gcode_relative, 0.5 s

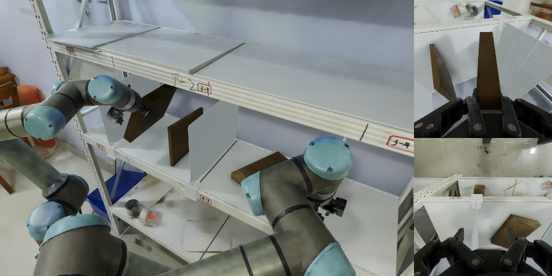R 372 -410 216, 46 1 -89, 1 100 1, 88. L 438 259 282, 71 34 -62, -3 89 45, 39. Camera -161 -411 778, 68 43 -60, 53 -85 0

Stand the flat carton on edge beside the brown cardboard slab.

T2 G91 G1 X36.0 Y-15.9 Z-53.2 A-14.9 B2.0 C0.0 S0.1
